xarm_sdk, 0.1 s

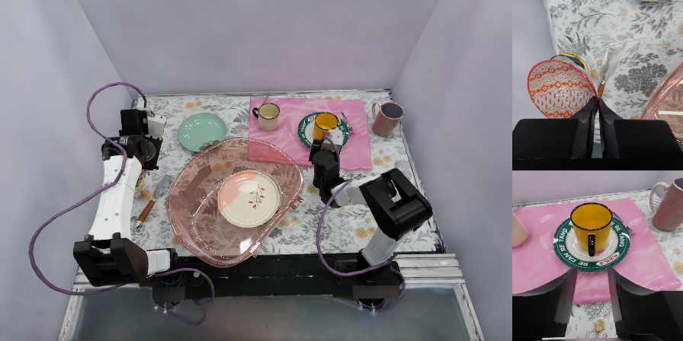R 410 -207 103, 97 -21 -15, -22 -98 1, 42. L 288 363 207, 53 20 -83, -10 -95 -29, 3. Camera -183 16 952, 51 2 -86, 0 -100 -3
right.set_servo_cartesian([409.7, -206.7, 102.7, 177.8, -81.5, -10.3])
right.set_gripper_position(390)
left.set_servo_cartesian([288.4, 363.1, 206.6, -160.7, -28.9, -15.4])
left.set_gripper_position(29)

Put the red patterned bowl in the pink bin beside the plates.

right.set_servo_cartesian([409.7, -206.7, 102.5, 177.8, -81.6, -10.3])
right.set_gripper_position(395)
left.set_servo_cartesian([261.8, 327.6, 219.7, -162.0, -27.1, -15.3])
left.set_gripper_position(0)
